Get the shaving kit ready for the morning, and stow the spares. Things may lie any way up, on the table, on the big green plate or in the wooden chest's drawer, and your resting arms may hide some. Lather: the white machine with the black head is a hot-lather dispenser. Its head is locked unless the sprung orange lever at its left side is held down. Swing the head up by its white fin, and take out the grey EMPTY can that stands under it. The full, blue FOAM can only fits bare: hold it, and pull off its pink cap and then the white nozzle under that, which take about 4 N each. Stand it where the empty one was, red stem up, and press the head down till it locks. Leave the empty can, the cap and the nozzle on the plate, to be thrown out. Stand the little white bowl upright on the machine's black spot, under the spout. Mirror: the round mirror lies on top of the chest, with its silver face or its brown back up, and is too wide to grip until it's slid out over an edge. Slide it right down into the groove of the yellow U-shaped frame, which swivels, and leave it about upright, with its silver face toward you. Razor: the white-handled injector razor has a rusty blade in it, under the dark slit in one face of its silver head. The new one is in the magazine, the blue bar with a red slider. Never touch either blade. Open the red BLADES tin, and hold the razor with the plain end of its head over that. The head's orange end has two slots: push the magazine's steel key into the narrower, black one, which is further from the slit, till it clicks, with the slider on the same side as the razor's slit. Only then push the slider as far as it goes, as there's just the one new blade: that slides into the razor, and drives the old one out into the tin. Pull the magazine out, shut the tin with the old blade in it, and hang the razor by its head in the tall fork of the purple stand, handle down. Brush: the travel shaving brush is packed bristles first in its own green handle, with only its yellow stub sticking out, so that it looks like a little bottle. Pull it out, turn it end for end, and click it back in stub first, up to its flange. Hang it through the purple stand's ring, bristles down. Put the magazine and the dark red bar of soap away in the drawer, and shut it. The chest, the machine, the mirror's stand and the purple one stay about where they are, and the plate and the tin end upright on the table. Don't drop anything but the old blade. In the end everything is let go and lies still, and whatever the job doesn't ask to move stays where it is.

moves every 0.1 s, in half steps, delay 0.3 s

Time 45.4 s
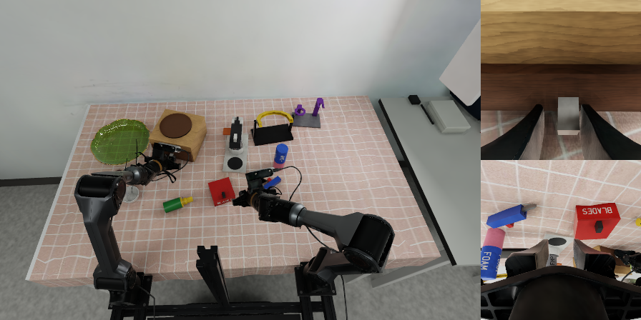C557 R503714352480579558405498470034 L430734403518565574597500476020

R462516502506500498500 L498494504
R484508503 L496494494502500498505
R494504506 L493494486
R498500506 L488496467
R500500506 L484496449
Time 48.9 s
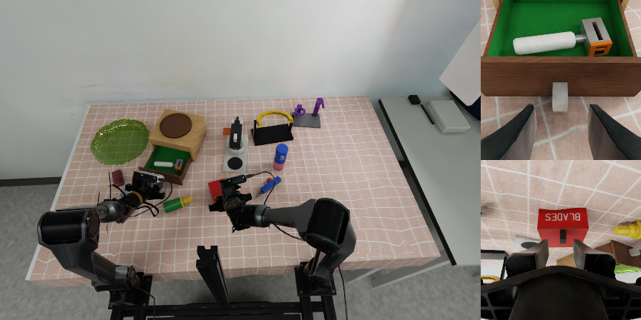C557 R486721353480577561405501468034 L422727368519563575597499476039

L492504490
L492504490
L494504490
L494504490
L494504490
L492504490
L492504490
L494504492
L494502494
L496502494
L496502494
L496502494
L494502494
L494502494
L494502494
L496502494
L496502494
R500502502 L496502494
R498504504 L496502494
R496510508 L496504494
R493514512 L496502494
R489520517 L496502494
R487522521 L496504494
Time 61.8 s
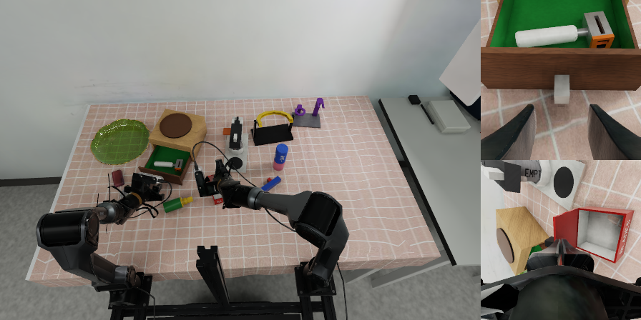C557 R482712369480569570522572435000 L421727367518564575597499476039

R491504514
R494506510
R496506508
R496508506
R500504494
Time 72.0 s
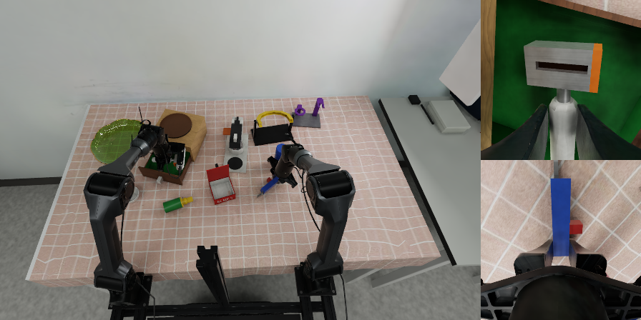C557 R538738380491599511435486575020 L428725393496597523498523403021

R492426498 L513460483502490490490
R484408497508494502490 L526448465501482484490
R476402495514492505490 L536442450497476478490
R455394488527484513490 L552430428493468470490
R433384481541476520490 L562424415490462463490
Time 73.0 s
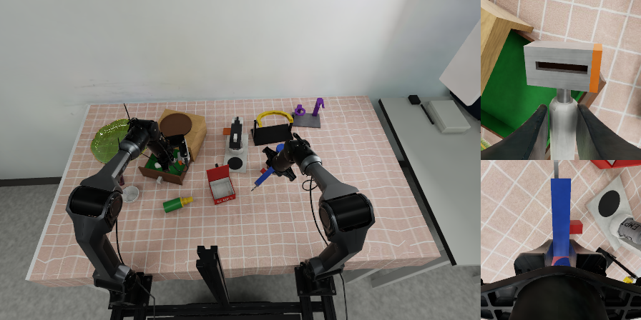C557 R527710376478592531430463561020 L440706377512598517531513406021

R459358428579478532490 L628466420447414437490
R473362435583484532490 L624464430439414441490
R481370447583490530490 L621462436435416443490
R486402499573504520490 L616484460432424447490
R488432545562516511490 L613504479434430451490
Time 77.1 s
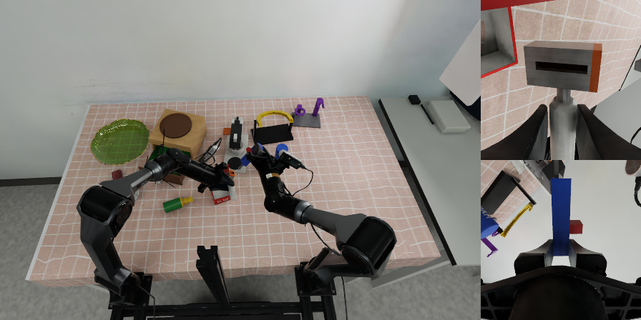C557 R515680380482521596423436500020 L493708357576565496564428527021

R494486500
R494488500
R494488500
R494488500
R496488502
R496488502
R496488500
R494488500
R492488500 L500498500
R490488500 L500498502498496498490
R486486501504494496490 L498494504496490496490
R482486503504494492490 L496492506494486494490
R476486505505490488490 L494488508492482492490
R470490505503488486490 L494488510492480490490
R468492504503488486490 L492490510492482492490
R466492504503488486490 L494492510494484494490
R466490502503488486490 L496496508496490496490
R466490502503486486490 L498498506498494498490
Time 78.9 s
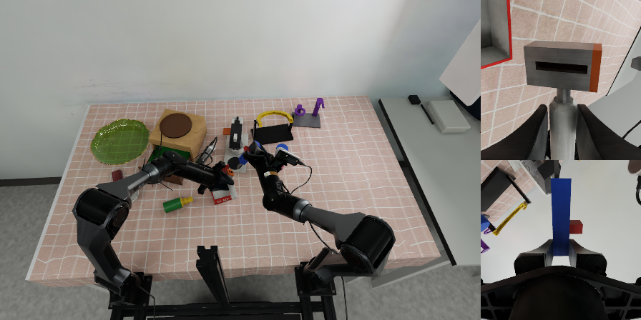C557 R513678380480520596420440496020 L493706357579561501557426535021

R466490502503486486490 L498498504
R466492502501486484490
R466492502503488484490
R466492502503488486490
R468492504501488486490
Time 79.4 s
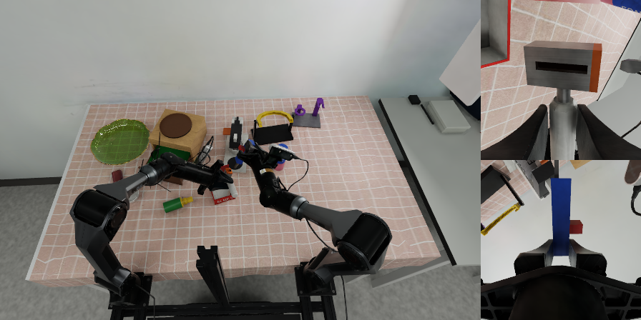C557 R508677381476521595416447490020 L492705358580560504554425539021

R468492502501488486490
R470492503501488488490
R472494501501490488490
R476494501500492492490
R480494501500494494490
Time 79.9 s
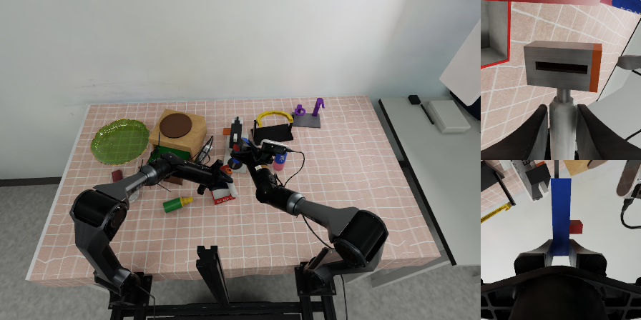C557 R503676383472523593412455484020 L492705358580560504553425540021

R486496499500494496490
R488496497
R490496498
R490494498
R490494498
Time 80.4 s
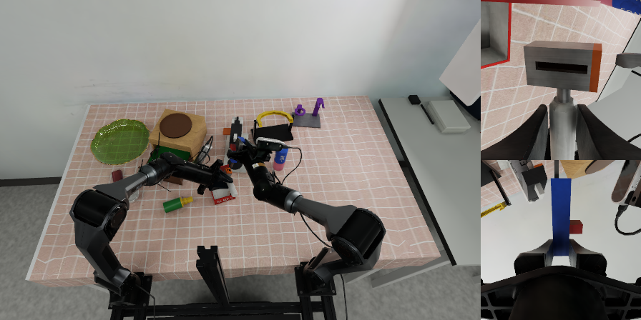C557 R500676383470524592410460481020 L492705358580560504553425540021

R490494498
R490494498
R490494498
R492496498
R496496498
R496498498
R496498498
hold
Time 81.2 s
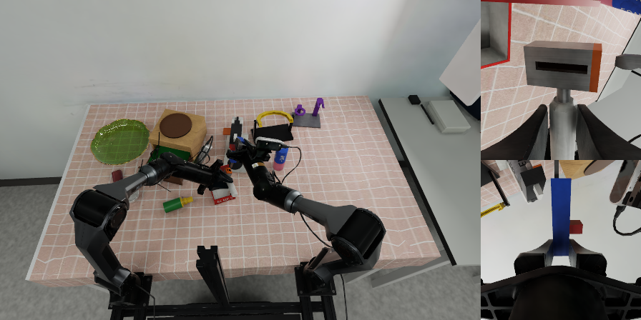C557 R499676383469525592411460480020 L492705358580560504553425540021

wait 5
R500500498
R498502496500502500490
R500504494
R502504496
R506504498
R510504500
R510504502
R510504502
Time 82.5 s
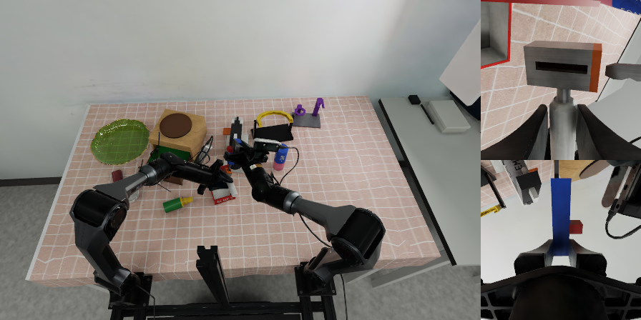C557 R497676381467525591411460478020 L492705358580560504553425540021

R510504502
R510504502
R510504500
R510504500
R510504500
R510504502
R508504502
R508504500
R508504500
R508504500
R506506500
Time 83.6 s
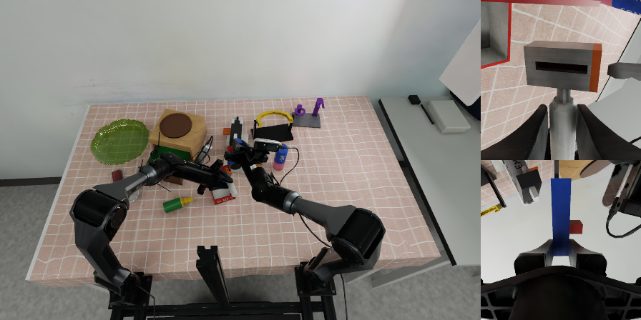C557 R497676382468525591411460479020 L492705358580560504553425540021

R506504500
R506504500
R506504500
R504504500
R504502500
R504502500
R504502500
R504502500
R504502500
R504502500
R504502500
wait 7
R502502500
R502502502500502500490
hold
R502500502
hold
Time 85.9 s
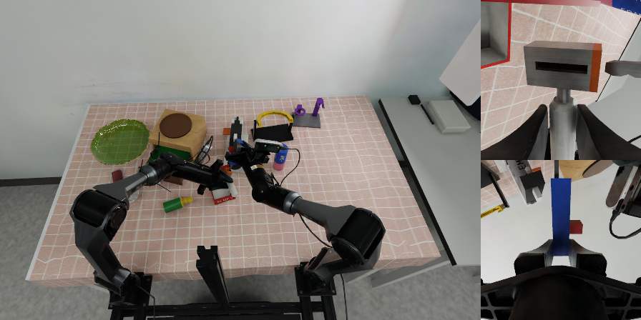C557 R498677382469525592410460480020 L492705358580560504553425540021

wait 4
R498502500
R498506498
R496510498
R496514496
R494514496
R492512496
R494510498
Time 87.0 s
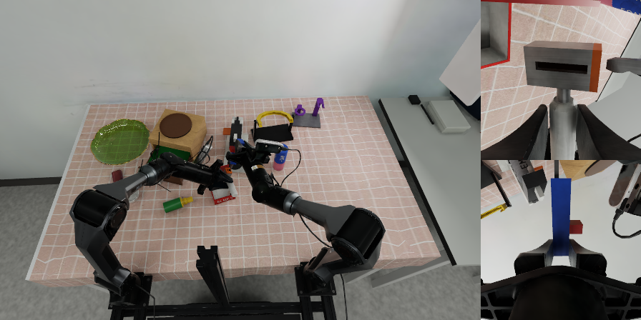C557 R499677382470525592410460482020 L492705358580560504553425540021

R494506498
R496504498
R496502500
R496502500
R496502500
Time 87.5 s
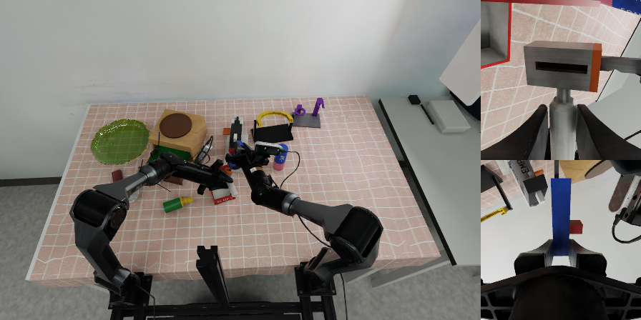C557 R499679381470525592410460482020 L492705358580560504553425540021

R496502500
R496502500
R496502498
R496502498
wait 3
R496506498
R496508498
R494514496
R492520494
R492526492
R492526492
R492524492
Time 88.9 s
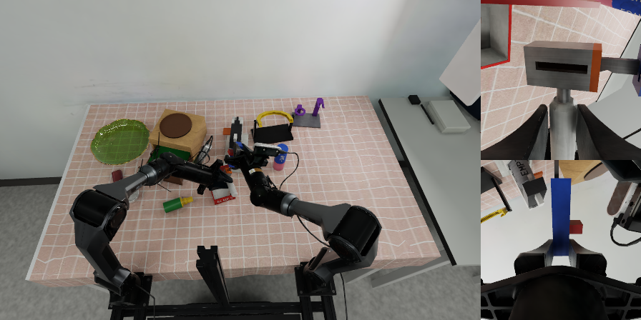C557 R498680381470525592410460481020 L492705358580560505553425540021

R492528490 L500498500
R492534490494498496490 L504492502
R492538490490496494490 L506486504502500496490
R490540490488494493490 L508480506504500494490
R491546488488494493490 L510474508506500494490
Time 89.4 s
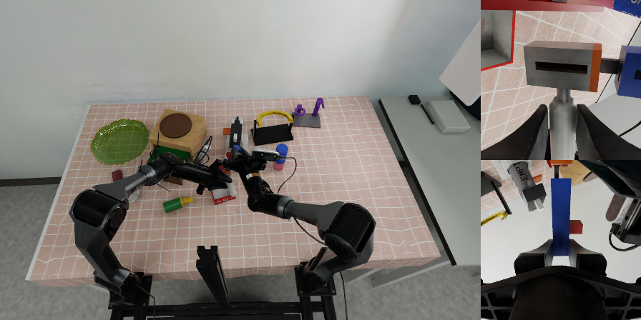C557 R496683379471522593411459481020 L491706358580560505553426541021

R491550486486494491490 L510470508506500492490
R493548486486494491490 L510468510506498492490
R493546486486494491490 L510468510506498492490
R493548486486494491490 L510466510506498492490
R493548486486494491490 L510466510506498492490
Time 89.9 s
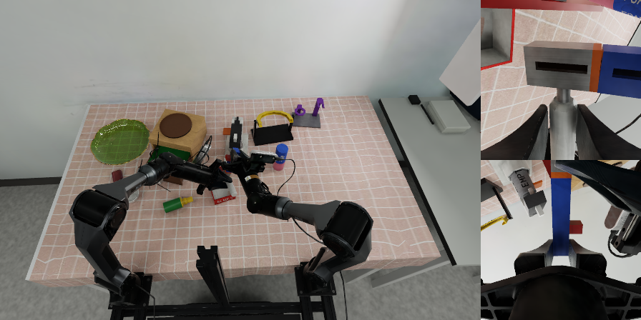C557 R496685378470524592411459481020 L491705358580560505553426541021

R493548486486494491490 L510466510506498492490
R493546486486494491490 L510470510506500492490
R493542488488494491490 L510472508506500494490
R496532490490496494490 L506482506504500496490
R498522494492498494490 L504490502504502498490
R500514496494498496490 L502496500502502500490
R502506500496498496490 L502502498
R504500502498500496490
R504496502500500498490 L502500500
R502496500
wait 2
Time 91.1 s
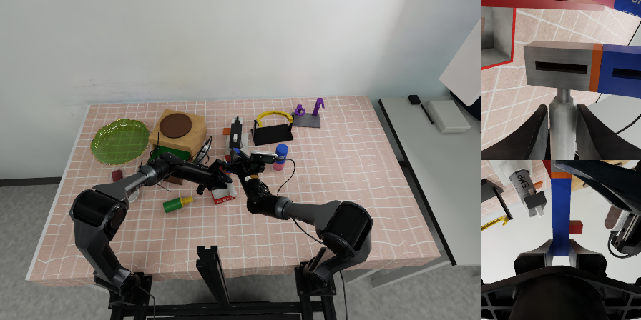C557 R496685378470524592410460481020 L491705358580560505553426541021

hold
hold
hold
hold
hold
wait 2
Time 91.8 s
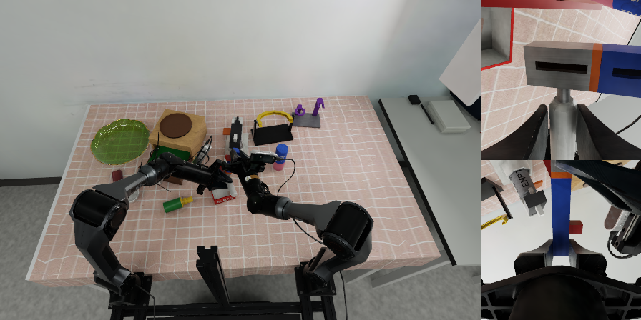C557 R496685378470524592410460481020 L492705358580560505553425540021

hold
hold
R500500502498500500524
R500500502498500500525
R500498502500500500517
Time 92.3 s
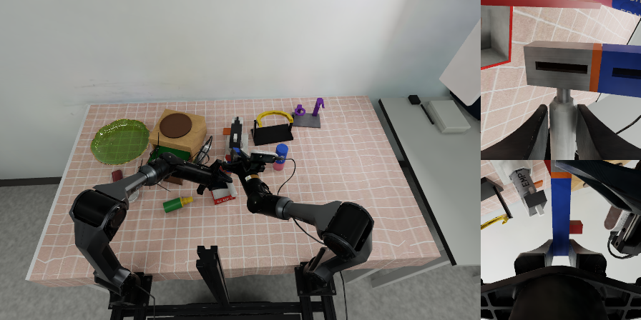C557 R496685378470524592410460481020 L492705358580560505553425540021

R502490504 L498504498
R504488504504504504500 L498504498
R504488504504504504500 L498504498
R504488504504504504500 L498504498
R502488504504502504500 L498504498
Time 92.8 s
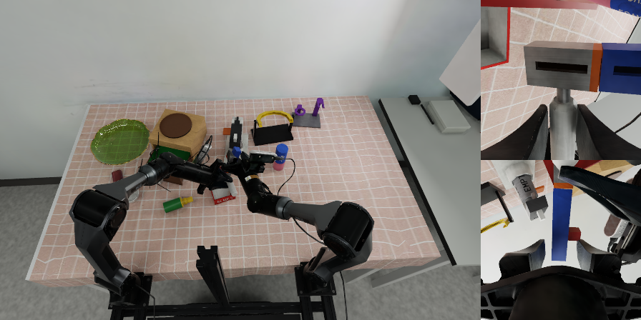C557 R495687378469527591410462481043 L492705358580559505553425540021

R502486504502500504500 L498504498
R502490506494496502500 L498504498
R502490508488490501500 L498504498
R500488508480484499500 L498504498
R500490506474480497500
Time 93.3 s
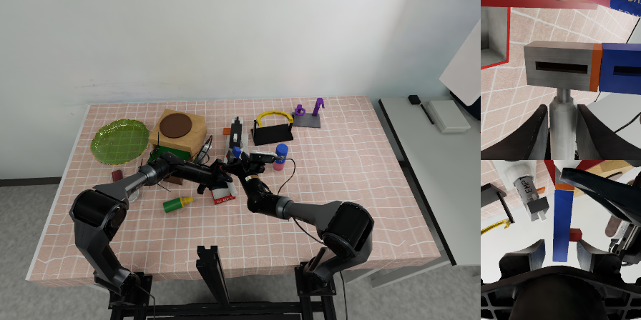C557 R496688378469529590409462481043 L492705358580559505553425540021

R496488504474478497500
R496486502476478499500
R492478502484480503500
R490472504492482508500
R488470505498486510500
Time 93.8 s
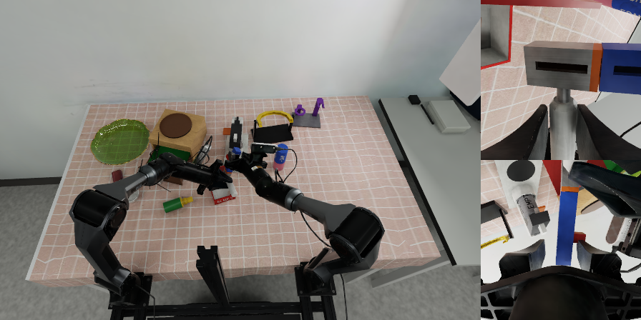C557 R496690378459546579411462476043 L492705358580559505553425540021

R490470508502490508500
R494474506500492506500
R498482506498494504500
R502488506492496500500
R504490506488498495500
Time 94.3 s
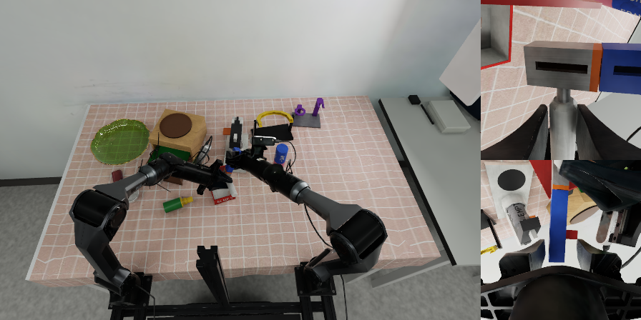C557 R493688378449551569415458468043 L492705358580559505553425540021

R506496508480496491500
R507500512477492487500
R505502512473486489500
R500500508470482493500
R498498506478486497500
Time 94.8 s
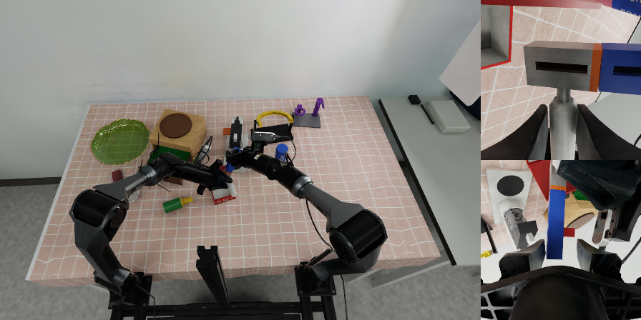C557 R493687377446558560416458465043 L492705358580559505553425540021

R498496506484490499500
R498496508492496502500
R498494510
R497492512
R497492514
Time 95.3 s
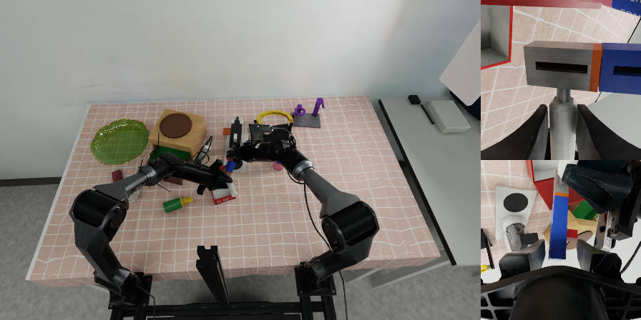C557 R494688377443571543418457463043 L492705358580559505553425540021

R499492514
R499492514502506502500
R499492514502506502500
R499492514502506502500
R497492512
R497492512
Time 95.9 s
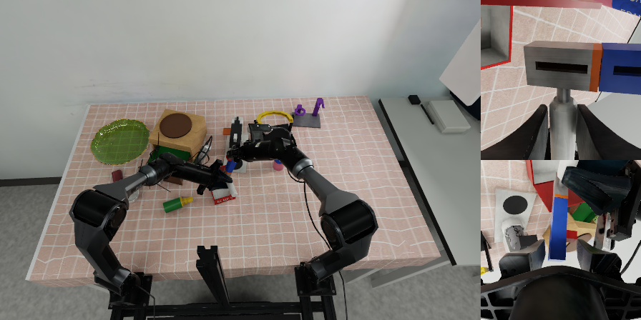C557 R494689377443571541418456462043 L492705358580559505553425540020

R497492512
R497492512
R497492512
R497492512
R498494510
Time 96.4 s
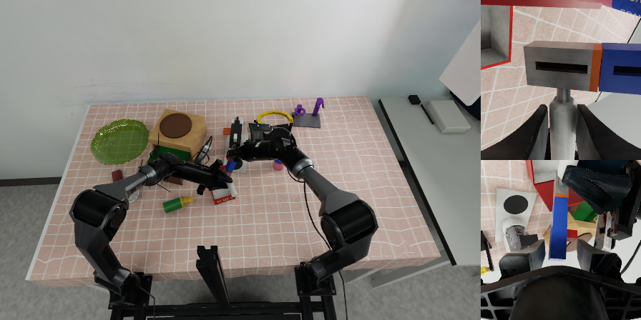C557 R494688377443571541418456463043 L492705358580559505553425540020

R498496508
R498498506
R500498504
R500498504
hold
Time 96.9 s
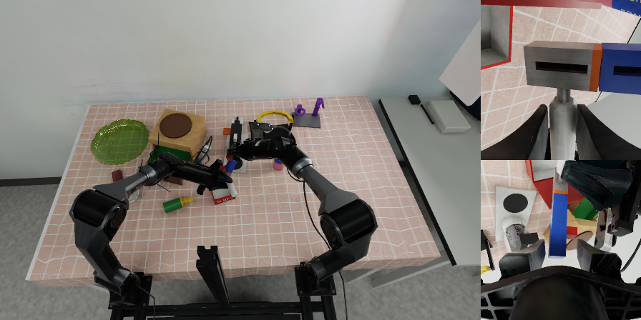C557 R494688378443571542418456464043 L492705358580559505553425540020

hold
hold
hold
hold
hold
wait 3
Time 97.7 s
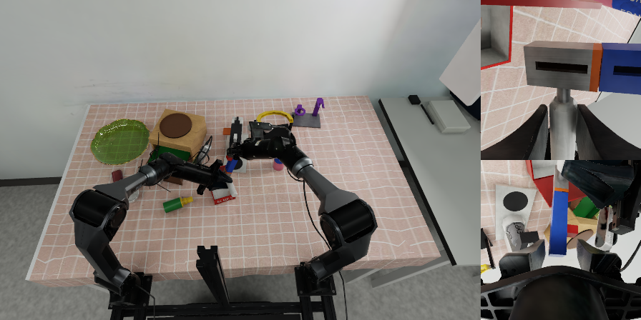C557 R494688379444571543418456464043 L492705358580559505553425540020

R500504498498500502500
R502508498498500504500
R502514498496500508488
R504520498494500510488
R504518498496500506494
R504514498
R498518494
R496524490
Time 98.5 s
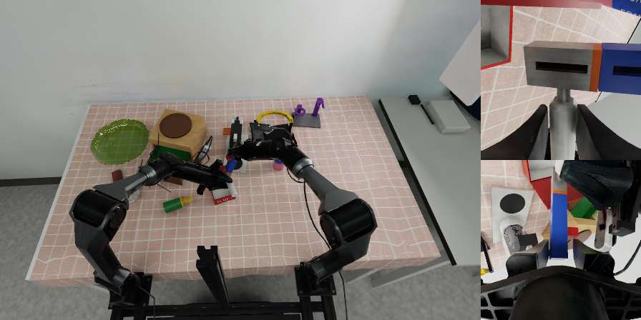C557 R493689378441569542420452464032 L492705358580559505553425540020

R491532488
R487534483
R487536481
R485542477 L502496502
R485544475494498500500 L502494502
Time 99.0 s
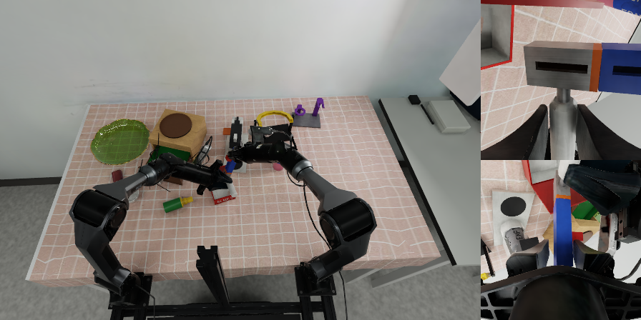C557 R493692378441568543420452465032 L492706358580560505553426540020

R485546475492498500500 L502494502
R487542475492496500500 L504490504
R491536478492496498500 L506486504
R493530478492496498500 L506482506502500496490
R495530478492494498500 L508478508502498494490
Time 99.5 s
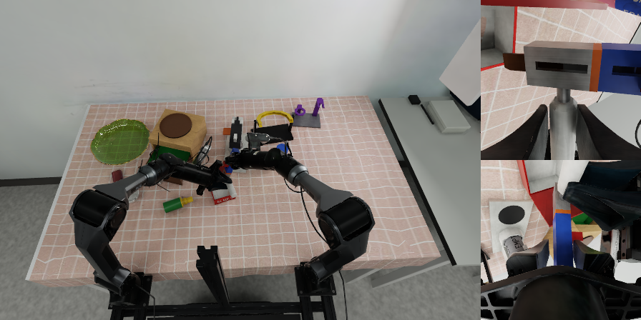C557 R490697376440568543420451466032 L491706358580560505553426541020

R495532476490494498500 L508476506504498494490
R497532476490494496500 L510472508504498492490
R497530476490494496500 L510472508504498492490
R497530474490494496500 L510470510504498492490
R497530474490494496500 L510472510504498492490
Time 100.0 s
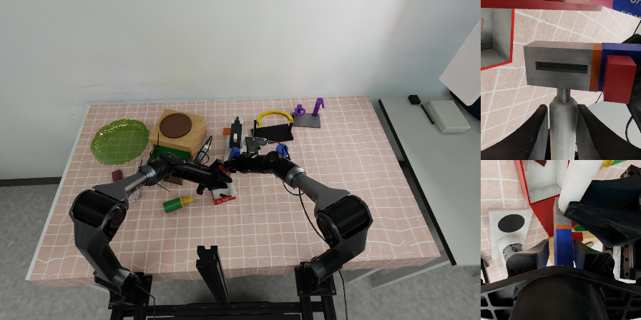C557 R489701374440569541420451466032 L491705358580560505553426541020

R497530474490494496500 L510472508504500492490
R497528476490494498500 L510474508504500494490
R497526476490494498500 L508476508504500494490
R501516482492494498500 L506486504504500496490
R505506488494496498500 L504494500502502498490
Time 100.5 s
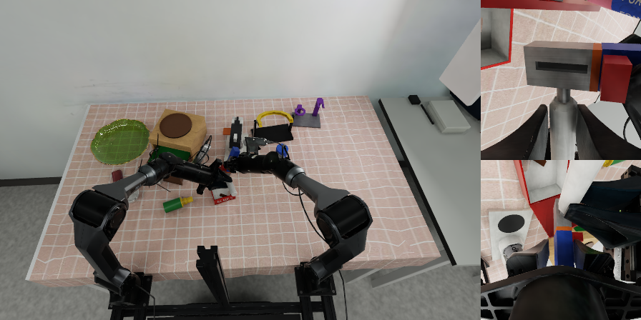C557 R489701374440569542420451466032 L491705359580560505553426541020

R508496494496498498500 L502500500502502500490
R508484500498498500500 L500504498500504502490
R508480504500500500500 L502504498
R508476506
R508480504
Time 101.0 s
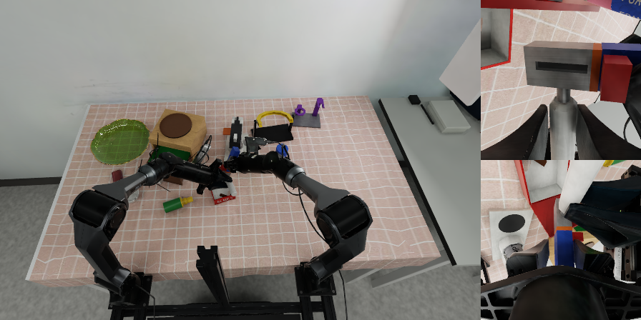C557 R489701374441569541420451466032 L491705359580560505553426541020

R506486500
R504490496 L502502498
R502490496 L502502496
R502490496 L502504496
R502490496 L502504496
